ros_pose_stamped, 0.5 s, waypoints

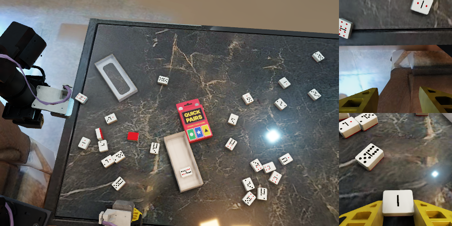R 90 25 15, 78 11 -62, 17 -99 3, 29. L 249 282 122, -1 1 -100, -98 -21 0, 41. Camera 96 -82 729, 36 10 -93, 28 -96 0
right_pose: {position: {x: 0.0895, y: 0.0248, z: 0.0147}, orientation: {x: -0.896, y: -0.083, z: -0.437, w: 0.023}}
right_gripper: {position: 0.0288}
left_pose: {position: {x: 0.2486, y: 0.2819, z: 0.1219}, orientation: {x: -0.778, y: 0.628, z: 0.004, w: 0.001}}
left_gripper: {position: 0.0405}

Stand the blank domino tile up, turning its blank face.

right_pose: {position: {x: 0.0927, y: 0.0251, z: 0.0161}, orientation: {x: -0.890, y: -0.069, z: -0.450, w: 0.028}}
right_gripper: {position: 0.0249}
left_pose: {position: {x: 0.2483, y: 0.2820, z: 0.1216}, orientation: {x: -0.778, y: 0.628, z: 0.005, w: 0.000}}
left_gripper: {position: 0.0404}
